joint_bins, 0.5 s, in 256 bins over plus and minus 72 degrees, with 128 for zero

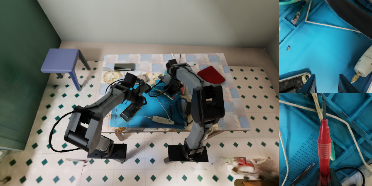R joints 14 108 79 -62 0 -26, 332 -140 71, -1 -1 -100, 64 -77 0, 10. L joints -22 85 51 -33 28 20, 267 27 99, 15 -56 -81, -76 -59 27, 28. Camera -92 36 865, 47 2 -88, 3 -100 -1

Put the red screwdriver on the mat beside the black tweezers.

101 124 127 124 128 137 0 83 163 180 76 100 20 73
